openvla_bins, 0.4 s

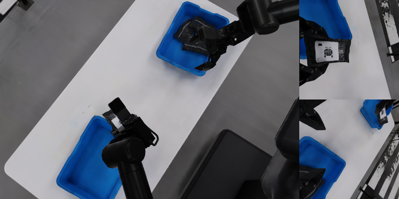R 170 -172 1217, -58 27 77, -15 -96 22, 104. L -106 100 1173, -32 -3 95, 77 -60 23, 64. Camera 1298, 0 -28 -96

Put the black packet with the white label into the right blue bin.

122 139 115 131 119 116 254 151 102 125 127 136 170 58
